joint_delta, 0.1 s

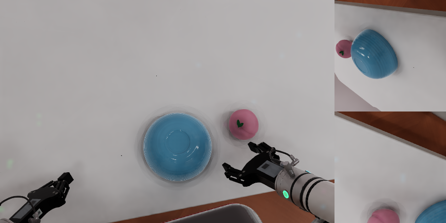R joints 45 87 -27 118 -29 -66 -234, 213 -131 101, 46 35 -81, -47 88 11, 61. L joints -42 -92 67 -80 70 92 144, 235 206 124, 57 -63 -53, 19 73 -66, 0. Camera 109 36 1068, 22 -4 -97, -18 -98 0

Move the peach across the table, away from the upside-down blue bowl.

R581434523541601569544501
